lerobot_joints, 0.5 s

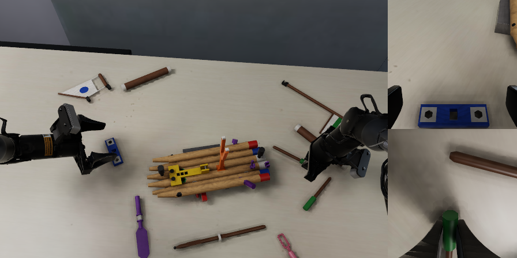R joints 2 120 -69 14 44 103, 385 -294 21, 7 14 -99, -88 47 1, 12. L joints 16 112 -47 96 -63 -35, 368 239 68, 45 -74 -50, -85 -52 0, 96. Camera -8 -31 734, 55 6 -83, 10 -99 0
{"right_j1.pos": 1.7, "right_j2.pos": 119.5, "right_j3.pos": -68.9, "right_j4.pos": 13.8, "right_j5.pos": 43.7, "right_j6.pos": 102.7, "right_grip.pos": 12, "left_j1.pos": 15.8, "left_j2.pos": 112.4, "left_j3.pos": -47.3, "left_j4.pos": 95.9, "left_j5.pos": -63.0, "left_j6.pos": -35.0, "left_grip.pos": 98}

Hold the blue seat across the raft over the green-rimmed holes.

{"right_j1.pos": 1.8, "right_j2.pos": 119.6, "right_j3.pos": -67.7, "right_j4.pos": 14.0, "right_j5.pos": 42.4, "right_j6.pos": 103.2, "right_grip.pos": 0, "left_j1.pos": 15.8, "left_j2.pos": 112.4, "left_j3.pos": -47.3, "left_j4.pos": 95.9, "left_j5.pos": -63.0, "left_j6.pos": -35.0, "left_grip.pos": 99}
